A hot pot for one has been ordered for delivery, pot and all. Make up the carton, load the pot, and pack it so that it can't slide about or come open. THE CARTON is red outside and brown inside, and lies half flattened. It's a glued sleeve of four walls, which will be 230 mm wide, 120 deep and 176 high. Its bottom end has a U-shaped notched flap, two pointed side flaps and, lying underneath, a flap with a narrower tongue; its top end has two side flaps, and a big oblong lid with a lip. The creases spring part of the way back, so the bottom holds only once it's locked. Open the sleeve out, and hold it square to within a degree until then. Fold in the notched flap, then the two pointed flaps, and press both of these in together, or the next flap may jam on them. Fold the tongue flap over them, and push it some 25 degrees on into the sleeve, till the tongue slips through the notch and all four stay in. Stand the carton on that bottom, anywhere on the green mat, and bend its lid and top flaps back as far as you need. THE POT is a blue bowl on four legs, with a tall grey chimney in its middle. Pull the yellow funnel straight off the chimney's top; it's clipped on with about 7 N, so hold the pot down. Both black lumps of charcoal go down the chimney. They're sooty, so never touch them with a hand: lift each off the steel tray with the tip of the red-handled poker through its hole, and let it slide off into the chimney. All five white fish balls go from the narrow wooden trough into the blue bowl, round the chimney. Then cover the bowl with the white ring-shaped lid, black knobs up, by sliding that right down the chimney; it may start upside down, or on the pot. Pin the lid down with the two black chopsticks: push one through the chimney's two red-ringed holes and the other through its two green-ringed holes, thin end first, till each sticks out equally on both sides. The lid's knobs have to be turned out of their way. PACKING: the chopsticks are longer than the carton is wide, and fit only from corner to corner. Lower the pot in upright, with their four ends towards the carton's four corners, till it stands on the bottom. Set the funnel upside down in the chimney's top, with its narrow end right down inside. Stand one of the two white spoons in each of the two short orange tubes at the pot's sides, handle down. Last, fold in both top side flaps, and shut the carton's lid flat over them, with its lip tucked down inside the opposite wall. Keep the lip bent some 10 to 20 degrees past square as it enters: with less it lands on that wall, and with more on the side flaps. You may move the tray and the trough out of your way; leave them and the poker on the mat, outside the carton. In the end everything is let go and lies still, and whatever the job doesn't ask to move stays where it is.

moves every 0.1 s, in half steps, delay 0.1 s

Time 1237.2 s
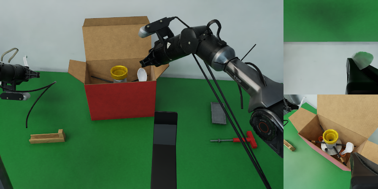C545 R509620410453568556577501564000 L399658437513566574402497521006

R479500510496506500500 L528428478509532539494
R492510503 L531428480509534539494
R496510502 L531432480509534539494
R496510500 L529436480509534539494
R496510500 L529438480509532541494
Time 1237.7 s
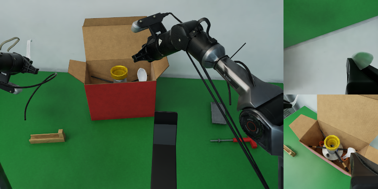C545 R506619411454568557579502562000 L404643434513563577412473538006

R496508500 L527438482509532541494
R496508500 L527438482509530543494
R496510500 L525440482511530543494
R496508500 L525438484511530543494
R496508500 L525440486511530543494
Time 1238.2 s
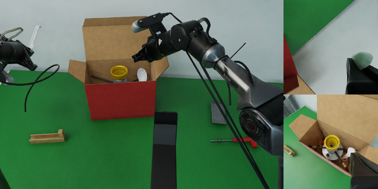C545 R506619411454568557579502561000 L409629430513559579434445552006

R496508500 L525442486511528545494
R496510500 L523438488511528545494
R496508500 L523436490513528545494
R496508500 L523438490511528547494
R496510500 L523440490511526547494
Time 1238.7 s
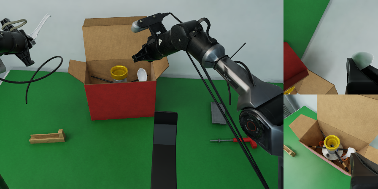C545 R506619411454568557579502561000 L415617428513556582463426557006

R496508500 L523444490511526547494
R496508500 L523444490511526547494
R496508500 L523446490511526547494
R496510500 L525448490511526547494
R496510500 L523452490511526547494
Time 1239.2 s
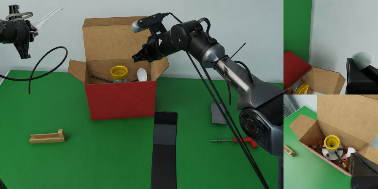C545 R506619411454569557579502561000 L420607426512554584497416554006

R496508500 L524454492511524547494
R496506500 L524456492511524547494
R496506500 L525456492512524549494
R496506500 L525460492510524549494
R496506500 L525462492510524549494
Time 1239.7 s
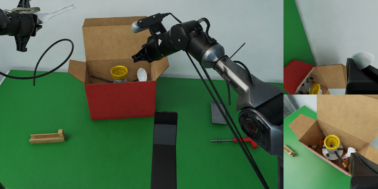C545 R506620412454569557579502561000 L425599424512551585531417546006

R496506498 L525466492510524549494
R498506500 L524468494510524549494
R498506500 L526470494509524547494
R498506500 L526472494509524547494
R498506500 L526476494507524548494
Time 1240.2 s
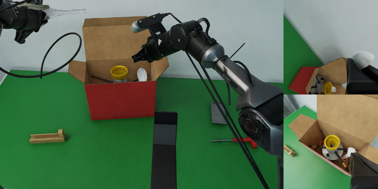C545 R506620412455569557579502561000 L432594423513550586562428533006

R498506500 L526478496508522550494
R498504500 L526482498508522550494
R498504500 L526486498508522550494
L526488498507524548494
L526490498505524548494
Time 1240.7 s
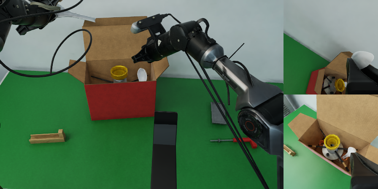C545 R506620412455569556579502561000 L438592422512551585585450517006

L524494500505524548494
L524500502505522548494
L524506504503522548494
L527510506501524548494
L525514508501524548494
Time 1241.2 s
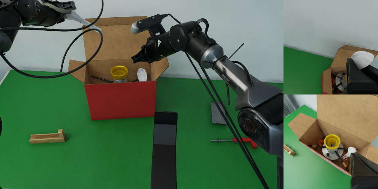C545 R506621412455569556579502562000 L444591421513552585597475501006

L525520510501524548494
L525524512499522548494
L525524514499522548494
L523526514499524546494
L521528515499524546494
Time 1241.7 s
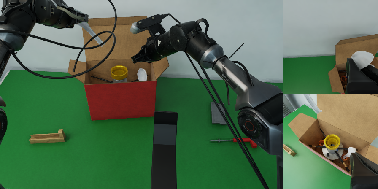C545 R506621412455569556579502562000 L451594422512556582598508480006

L521530515499524546494
L523532516499524548494
L521534519497524548494
L521534519497522546494
L517542519497520542494
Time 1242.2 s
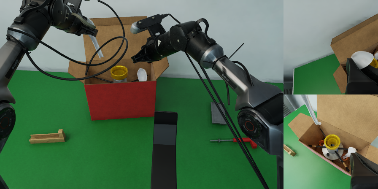C545 R506621412455569556579502562000 L458600423510561579585536462006

L515548519499518538494
L509566515500512526494
L503582512499506516494
L501570512501502508494
L499556510
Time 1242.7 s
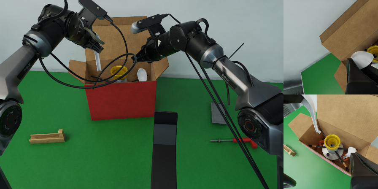C545 R506621412455569556579502562000 L460614424507565576574548453006

L499544510
L501542508
L501526508504498500494
L501518508
L499514508
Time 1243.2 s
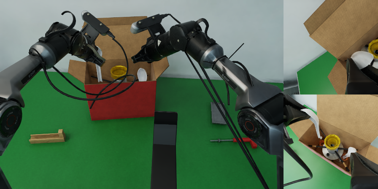C545 R506621412455569556579502562000 L460622424506565576574548453006

L498516506
L498516506
L498514506
L500512506
L501512508
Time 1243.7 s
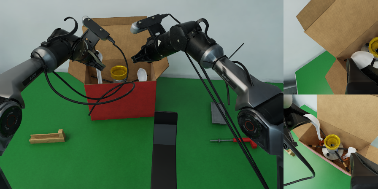C545 R506621412455569556579502562000 L460627424506565576574548453006

L501510508
L501506508
L500502506
L500500506
L500500506
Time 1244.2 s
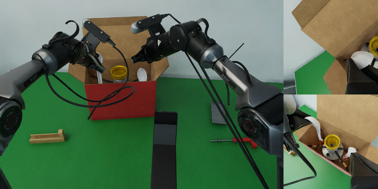C545 R506621412455569556579502562000 L460628424506564576575548454006

L501498508
L501498508
L499498508
L501498508
L499498508
L501498508
L501498508
L499498508
L501498508
L499498508
L499498508
L499498508
L501498508
L501498508
L498498506
L500500506
L500500506
L500500506
L498500506
L500500506
L500500504
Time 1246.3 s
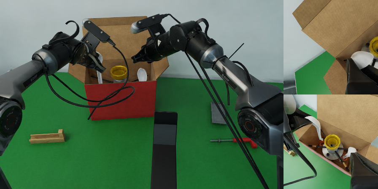C545 R506621412455569556579502562000 L460628424506564577575548454006

L500500504
L502506506498502500494
L504512506496502502494
L504516506496504504494
L504516504496504504494
L506516502496504504494
L508518501496504504494
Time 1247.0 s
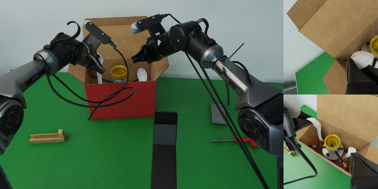C545 R506621412455569556579502562000 L460629425506565576572550452006

L508522501496504504494
L506524502496504504494
L504528502
L504530502
L502530502
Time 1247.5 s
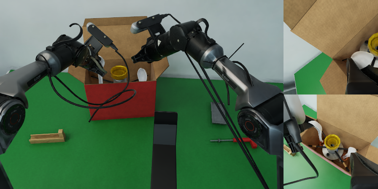C545 R506621412455569556579502562000 L462632424507566575571550450006

L502526504
L500526504
L500526504498500502494
L500522502
L500516502
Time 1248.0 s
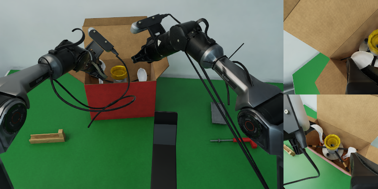C545 R506621412455569556579502562000 L462636424506566575570550449006

L502510502
L502508504
L500508504
L500508504
L500508504
L500508502
L500506504
L500508504
L500508502
L500508502
L500506504
L500508502
L500508502
L500508504
L500508504
L500506502
L500506502
L500506504
L500508502
L500506502
L500506502
L500508502
L500506502
L500506502
L502520506496500502494
L503530510492502505494
L503530510494502504494
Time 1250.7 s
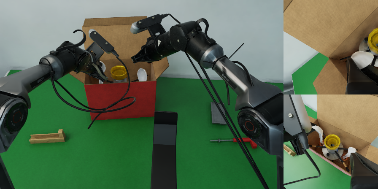C545 R506621412455569556579502562000 L462638424506567574570550449006

L503526508494502504494
L501522508494502504494
L503522508494502504494
L501522508494502502494
L500522506
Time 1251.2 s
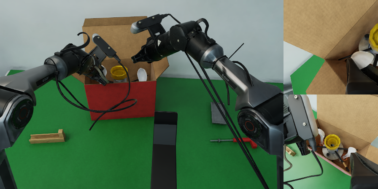C545 R506621412455569556579502562000 L462643425505569572567551446006

L498522506494500500494
L496518506
L496512506
L496506506
L496504506500498500516
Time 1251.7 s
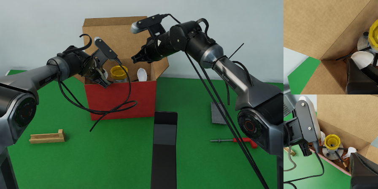C545 R506621412455569556579502562000 L463646425506571570566550444006

L496504506500498500516
L496504506500498500512
L496504506
L496504506
L496504506
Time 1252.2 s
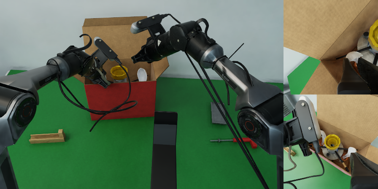C545 R506621412455569556579502562000 L463646425506571570566550444021

L496504506
L496504504
L496502504
L496500502
hold
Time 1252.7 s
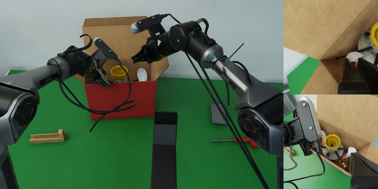C545 R506621412455569556579502562000 L463646426505572570567549444021

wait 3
R530498504508506505500 L497478492
R559498508515514511500 L499456484
R551494508513512509500 L497458486
R561486516519516513500 L497446480
R569486515521518515500 L496440476502498500500
R579494516525522518500 L478436480512492493500
